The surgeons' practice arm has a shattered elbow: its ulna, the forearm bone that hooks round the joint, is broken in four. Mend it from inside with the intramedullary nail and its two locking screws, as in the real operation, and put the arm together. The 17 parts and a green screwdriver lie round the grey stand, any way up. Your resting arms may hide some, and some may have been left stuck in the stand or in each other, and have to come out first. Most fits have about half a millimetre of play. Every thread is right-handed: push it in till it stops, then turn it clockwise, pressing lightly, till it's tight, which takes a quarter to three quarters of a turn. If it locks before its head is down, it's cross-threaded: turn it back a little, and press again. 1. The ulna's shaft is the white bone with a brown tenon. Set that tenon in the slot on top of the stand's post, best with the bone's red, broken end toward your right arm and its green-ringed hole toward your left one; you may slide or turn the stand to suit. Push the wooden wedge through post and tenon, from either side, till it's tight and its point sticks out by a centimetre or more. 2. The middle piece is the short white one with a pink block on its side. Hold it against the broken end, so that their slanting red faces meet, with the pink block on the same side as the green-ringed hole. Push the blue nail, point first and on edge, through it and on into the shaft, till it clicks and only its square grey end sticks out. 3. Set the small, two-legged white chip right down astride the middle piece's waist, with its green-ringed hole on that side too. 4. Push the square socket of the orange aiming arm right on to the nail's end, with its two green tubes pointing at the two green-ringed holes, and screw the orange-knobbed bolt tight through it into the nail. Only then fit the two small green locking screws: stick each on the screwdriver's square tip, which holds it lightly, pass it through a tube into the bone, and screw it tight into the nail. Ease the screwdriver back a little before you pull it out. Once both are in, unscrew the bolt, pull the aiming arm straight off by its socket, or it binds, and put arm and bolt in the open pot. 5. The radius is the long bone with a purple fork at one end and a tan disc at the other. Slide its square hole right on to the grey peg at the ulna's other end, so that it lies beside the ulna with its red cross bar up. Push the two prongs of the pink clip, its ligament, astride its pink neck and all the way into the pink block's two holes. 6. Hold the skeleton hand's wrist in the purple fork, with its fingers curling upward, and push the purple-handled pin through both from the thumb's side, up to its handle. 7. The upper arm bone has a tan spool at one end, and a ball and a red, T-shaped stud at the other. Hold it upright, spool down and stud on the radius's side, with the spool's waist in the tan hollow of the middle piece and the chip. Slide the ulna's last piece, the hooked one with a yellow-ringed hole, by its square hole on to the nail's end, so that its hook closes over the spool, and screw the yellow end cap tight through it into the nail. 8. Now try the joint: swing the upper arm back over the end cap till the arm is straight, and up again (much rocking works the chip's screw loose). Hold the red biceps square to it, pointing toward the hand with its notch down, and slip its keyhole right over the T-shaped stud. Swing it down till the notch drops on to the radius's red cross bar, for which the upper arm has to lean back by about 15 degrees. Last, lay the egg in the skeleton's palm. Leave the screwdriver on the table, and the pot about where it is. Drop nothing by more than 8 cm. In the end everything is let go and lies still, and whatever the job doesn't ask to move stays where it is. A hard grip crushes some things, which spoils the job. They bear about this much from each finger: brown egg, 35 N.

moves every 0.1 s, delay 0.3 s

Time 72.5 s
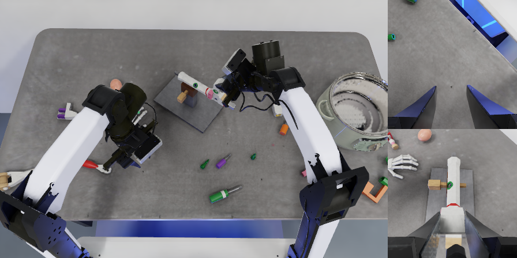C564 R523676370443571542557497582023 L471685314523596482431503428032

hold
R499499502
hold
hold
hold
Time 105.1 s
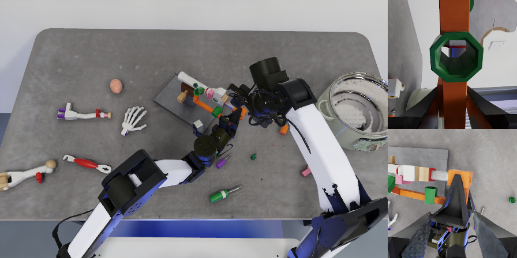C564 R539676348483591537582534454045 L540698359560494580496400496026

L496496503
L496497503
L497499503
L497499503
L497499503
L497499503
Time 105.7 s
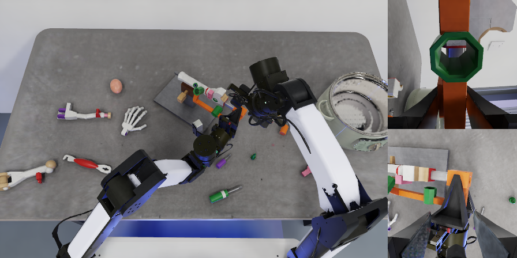C564 R539676348483591537582534454045 L540698359560494579495400496026

L497500503
L497499502
L497500502
L497500502
L498500502
L498500502
L498500502
L498500502
L498500502
L498500502
L498500502
L500500500
L503500498
L503500499
L505501497
L508501495500502500490
L507501494
L507502494500503501490
L515502488500507501490
L515502488500507501490
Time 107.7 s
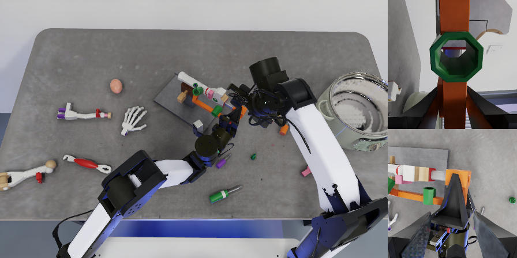C564 R539676348483591537582534454045 L539697360556493582495400496026

L515503488500508501490
L515503488500508501490
L514502488500507501490
L512502490500506501490
L511502491500506501490
L508501493500505501490
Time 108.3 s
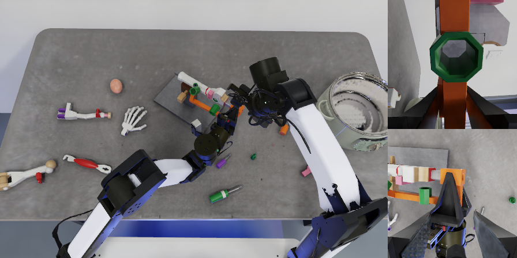C564 R539676348483591537582534454045 L538697361555493583495400496026

L501502499
L498502502
L498501502
L498501501
hold
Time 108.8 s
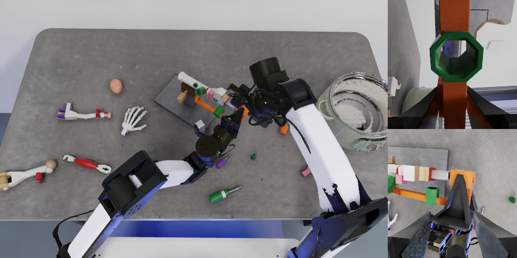C564 R539676348483591537582534454045 L541697358560494580495400496026

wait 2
L499499501501498499490
L500498501502497499490
L500497500502498499490
L501497499
L501497499
L501498500
L501498500
L501498500
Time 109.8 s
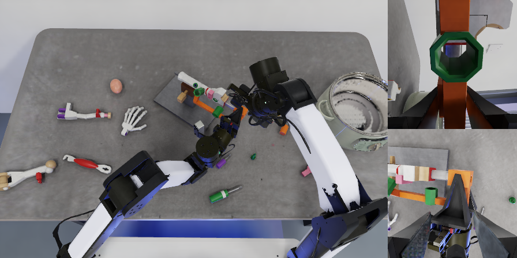C564 R539676348483591537582534454045 L541697359558493581495400495026

L501499499
hold
hold
hold
hold
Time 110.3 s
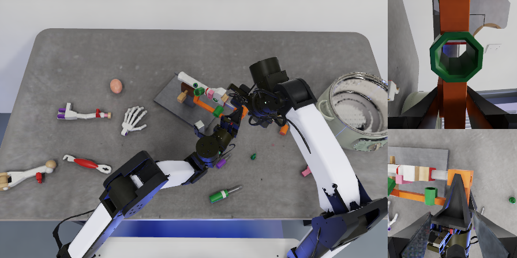C564 R539676348483591537582534454045 L541697358558492581495400494026

L499500501
L499500502
L497500503501500499490
L496500503
L496501503
L496501503
L495501503
L495502503
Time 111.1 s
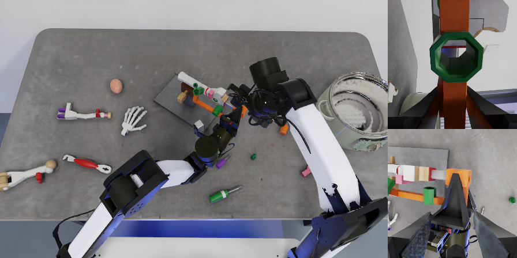C564 R539676348483591537582534454045 L540696359558491581493400493026

L495501503
L495500503
L496499503
L497499502
L497499501
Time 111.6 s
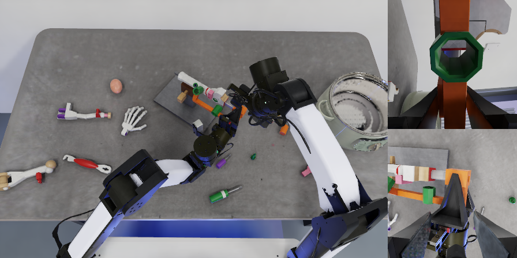C564 R539676348483591537582534454045 L540697359559491580494400493026

L497499501
L497499501
L498499502
L498499502
L498499502
L498499502
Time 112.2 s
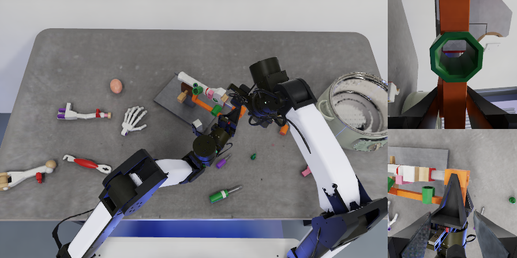C564 R539676348483591537582534454045 L539697359559491580494400493026

L498499501
L498499501
L498500501
L499500501
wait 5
L498500502
L497500502
L495500504501499499490
L493500505
L492500506502498498490
L490500508502498498490
L488500509501497499490
L486500511501497499490
L484501512501496499490
L483500513500495499490
L483500514500494499490
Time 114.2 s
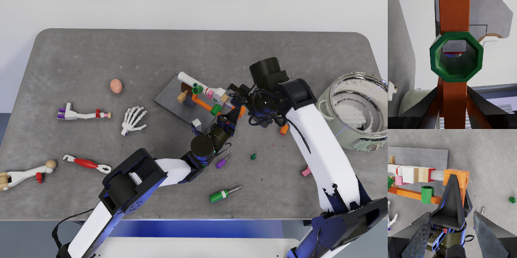C564 R539676348483591537582534454045 L539697359561489578492401492026

L482501515500493499490
L482501514500493499490
L483500514500493499490
L483500515500492499490
L483501515499492499490
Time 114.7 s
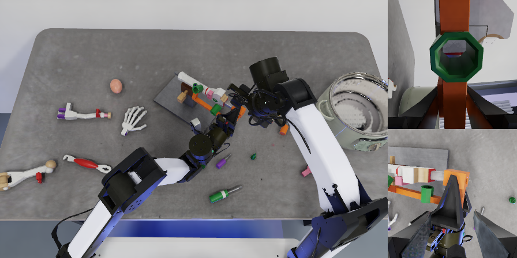C564 R539676348483591537582534454045 L539697359563488577492401491026

L483501515499492499490
L483501514499492499490
L483501514500492499490
L483501514500492499490
L483500514500492499490
L483500514500492499490
L483500514500492499490
L483501514499492499490
L483501514499492499490
L500500500500500500490
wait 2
L498500501
L498500502
L497500503
L495500504
L494500505
L493500505
L492500506
L492500506
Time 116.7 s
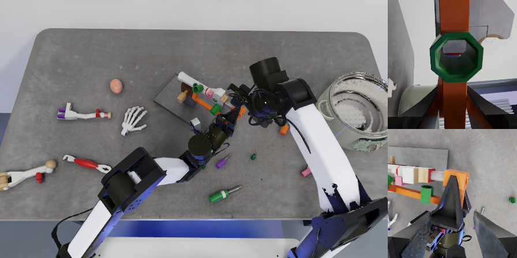C564 R539676348483591537582534454045 L539697359564488576491401491026

L493500506500497500490
L493500506500497500490
L493500506500497500490
L493500506500497500490
L493500506500496500490
